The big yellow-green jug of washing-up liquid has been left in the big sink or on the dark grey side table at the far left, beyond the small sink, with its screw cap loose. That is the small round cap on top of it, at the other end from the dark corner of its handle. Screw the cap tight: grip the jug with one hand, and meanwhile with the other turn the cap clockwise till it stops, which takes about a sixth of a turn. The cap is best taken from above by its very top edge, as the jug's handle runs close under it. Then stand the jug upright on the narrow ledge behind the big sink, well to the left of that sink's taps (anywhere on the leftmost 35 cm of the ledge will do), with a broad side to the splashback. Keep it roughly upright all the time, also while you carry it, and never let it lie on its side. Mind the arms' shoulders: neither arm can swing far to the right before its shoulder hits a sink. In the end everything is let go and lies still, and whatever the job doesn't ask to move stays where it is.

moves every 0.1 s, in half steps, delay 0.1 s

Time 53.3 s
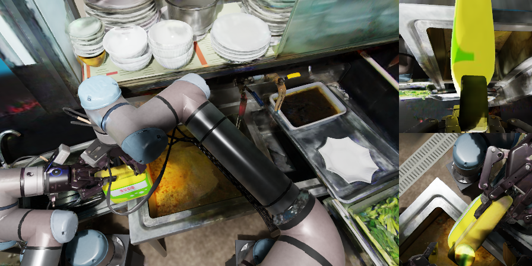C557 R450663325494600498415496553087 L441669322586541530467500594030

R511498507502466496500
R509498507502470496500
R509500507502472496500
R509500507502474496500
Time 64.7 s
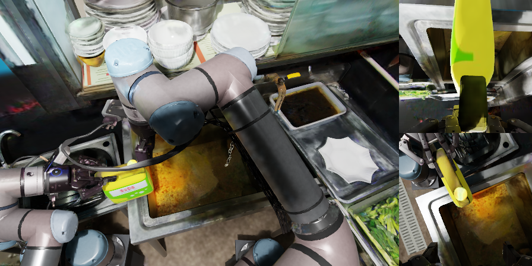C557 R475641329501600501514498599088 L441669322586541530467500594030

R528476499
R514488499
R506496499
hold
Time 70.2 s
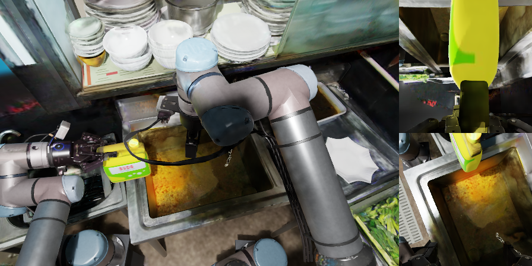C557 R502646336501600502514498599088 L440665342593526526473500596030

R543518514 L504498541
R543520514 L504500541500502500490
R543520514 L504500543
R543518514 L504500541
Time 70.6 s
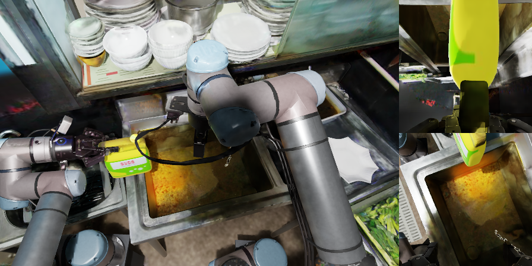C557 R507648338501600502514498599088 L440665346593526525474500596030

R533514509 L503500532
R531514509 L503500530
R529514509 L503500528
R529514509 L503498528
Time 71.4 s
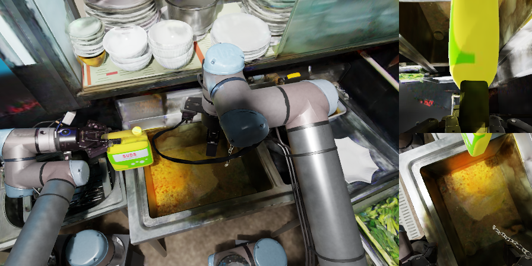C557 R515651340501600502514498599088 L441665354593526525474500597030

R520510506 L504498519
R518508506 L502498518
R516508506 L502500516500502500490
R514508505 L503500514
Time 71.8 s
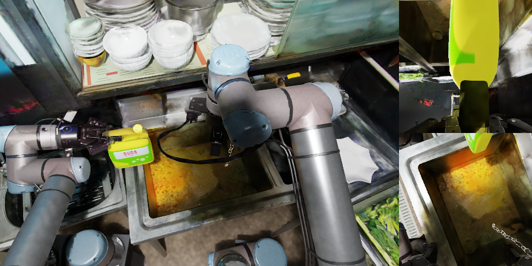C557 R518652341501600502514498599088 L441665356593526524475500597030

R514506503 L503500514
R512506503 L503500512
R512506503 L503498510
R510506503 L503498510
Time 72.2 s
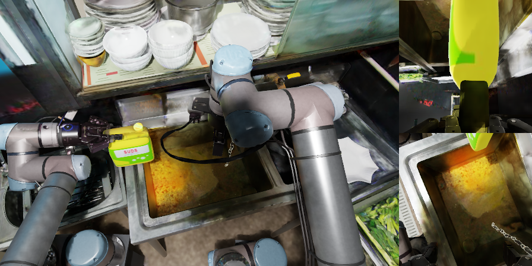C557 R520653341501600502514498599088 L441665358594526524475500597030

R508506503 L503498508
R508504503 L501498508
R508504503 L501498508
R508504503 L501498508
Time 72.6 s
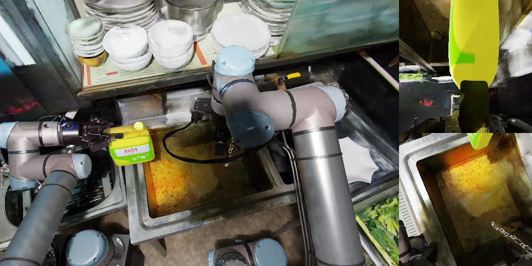C557 R521653342501600502514498599088 L441665359594526524476500597030

R506504503 L501498508
R506504503 L503498506
R506504503 L503498506
R506504503 L503500506500502500490
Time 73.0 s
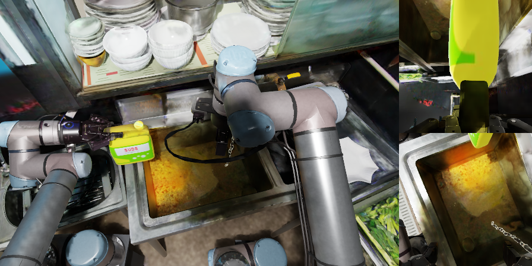C557 R522654342501600502514498599088 L441665360594526524476500597030

R508504503 L501500508
R508504503 L501500508
R506504501 L501500506
R504502500 L502498504
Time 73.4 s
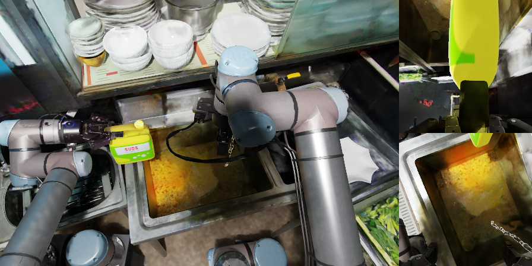C557 R523654342501600502514498599088 L441665360594526523476500597030

hold
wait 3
L504498519
L509496569498500502490
L522498639496500504490
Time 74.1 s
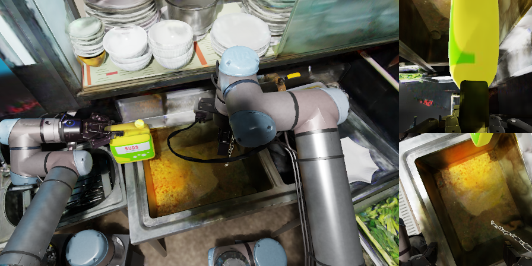C557 R523654342501600502514498599088 L442665361594526523476500597030

L536508709495498506490
L551526754495496506490
L544528707496496504490
L549542700
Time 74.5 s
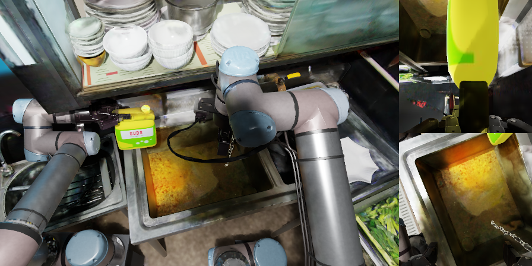C557 R523654342501600501514498599088 L445665382593528522476502597030

L543542655
L531532610
L521522568
L510512537
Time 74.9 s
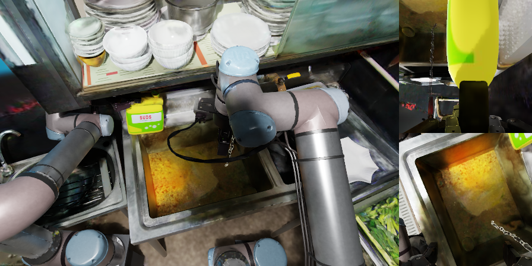C557 R523654342501600501514499599088 L450669402593529523475503597030

L504506519
L501504508
L500502504
hold
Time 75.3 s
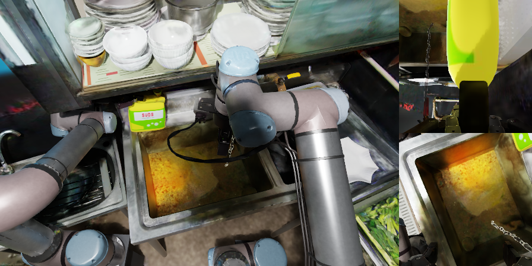C557 R523654342501600501514499599088 L452670406593529523475503597030

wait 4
L500502500
L500502502
L500504502
L500506502500500498490
L500508504502500496490
L500508504
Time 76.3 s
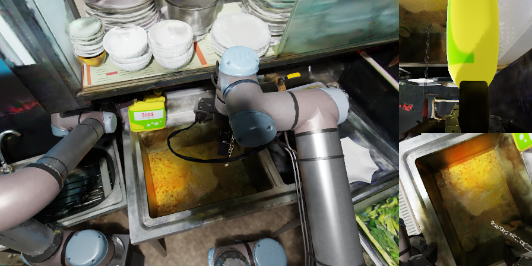C557 R523654342501600501514499599088 L452671406593529523475502597030

L498508504
L498508504500498496490
L498506504
L498508502
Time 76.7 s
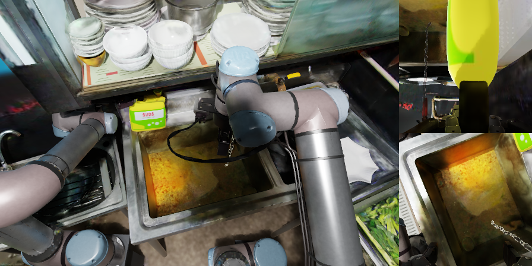C557 R523654342501600501514499599088 L451671407593527524475502597030

L498508502
L500508500
L500508500
L500510500
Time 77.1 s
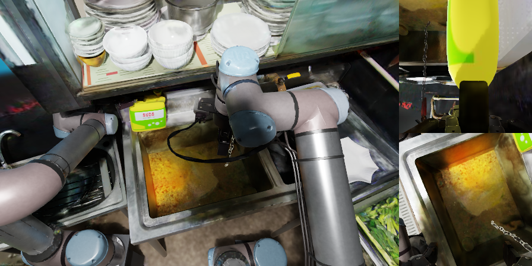C557 R523654342501600501514498599088 L451672407593527525474502597030

L500510500
L500510500
L500510500
L500510500
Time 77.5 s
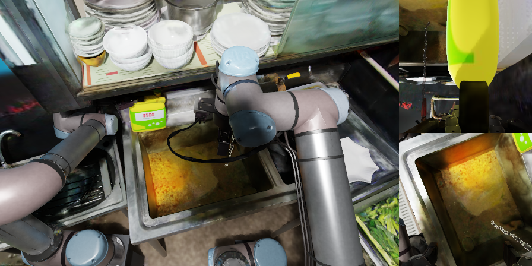C557 R523654342501600501514498599088 L451673407593526525474502597030

L500512500
L498514502
L498514502
L498516502
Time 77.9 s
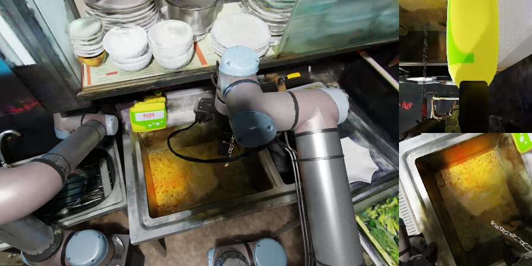C557 R523654342501600501514498599087 L451673407593526525474501597030

L498518502
L500516502
L500500500500500500490
hold
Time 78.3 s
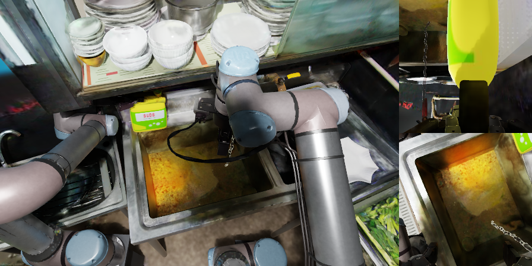C557 R523654342501600501514498599087 L451673406593526524474501597030

hold
hold
L500500500500500500540
L500500500500500500540
L500500500500500500540
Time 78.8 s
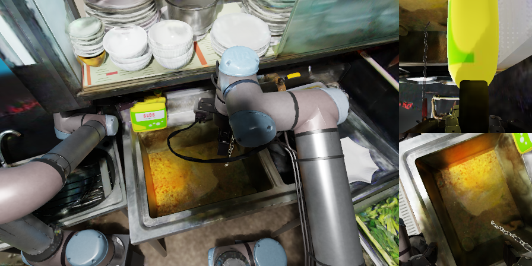C557 R523654342501600501514498599087 L451673406593526524474501597030

L500500500500500500540
L496496500500500500540
L492494499500500500538
L467474493500500500524
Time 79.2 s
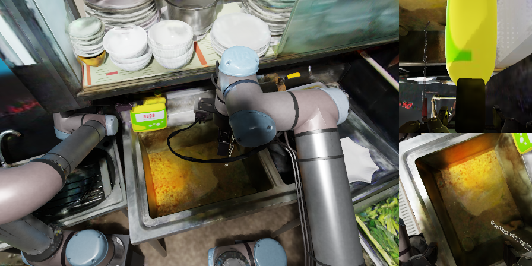C557 R523654342501600501514498599087 L451673406594526524474501597067

L443454486500500500517
L422440480500500500514
L410430477
L428444481
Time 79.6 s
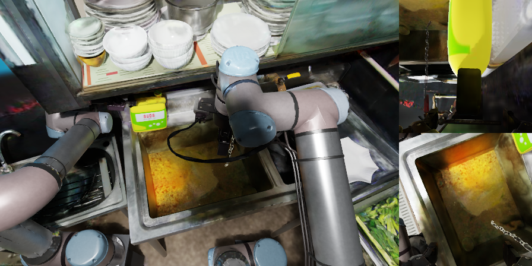C557 R523654342501600501514498599087 L446668405594526524475501597087

L449462485
L471478491
L486490495
L492496497
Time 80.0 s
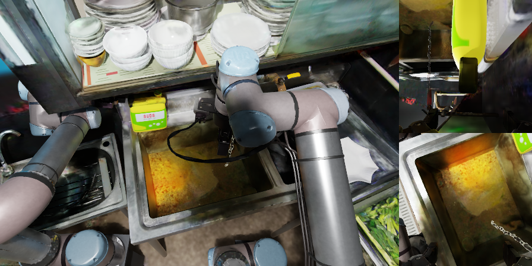C557 R523654342501600501514498599087 L439662403594526524475501597087

hold
hold
hold
hold
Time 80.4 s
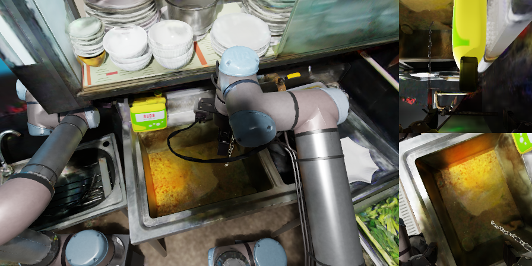C557 R523654342501600501514498599087 L438662403594526524475501597087

hold
hold
hold
hold
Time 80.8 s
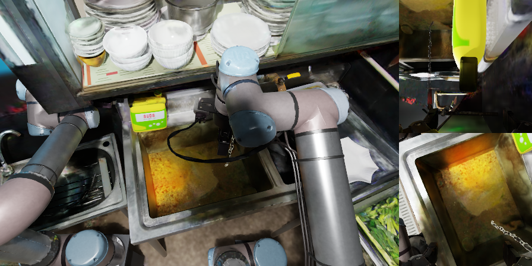C557 R523654342501600501514498599087 L438662403594526524475501597087

hold
hold
hold
hold
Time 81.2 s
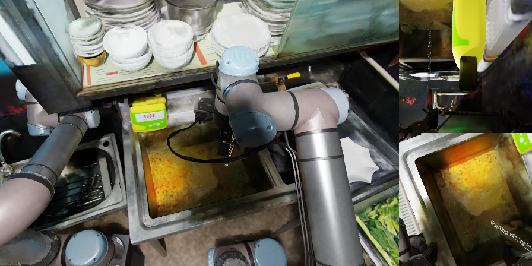C557 R523654342501600501514498599087 L438662403594526525474501597087

hold
hold
hold
hold
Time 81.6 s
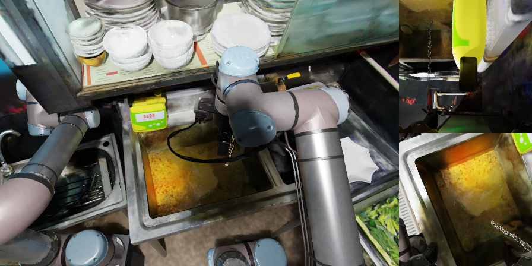C557 R523654342501600501514498599087 L438662403594526524474501597087

done
